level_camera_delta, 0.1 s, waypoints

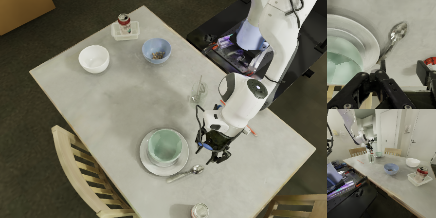R 147 875 265, -36 88 -31, 66 0 -75, 50. Camera 994, 0 88 47, 100 0 0

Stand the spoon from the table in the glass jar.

R502518498499503501499
